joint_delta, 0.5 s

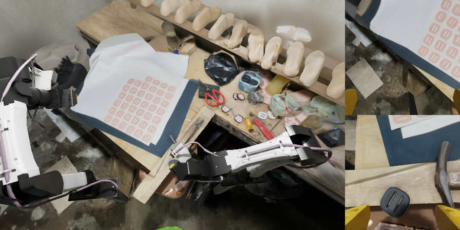R joints 92 70 37 -26 31 40, 72 -51 94, 49 47 -74, 69 -72 0, 63. L joints 13 76 97 -83 6 11, 275 379 307, 49 2 -87, 1 -100 -1, 94. Camera -134 -17 864, 48 -3 -87, -9 -100 -1

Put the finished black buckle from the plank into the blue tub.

R551544511498542558501
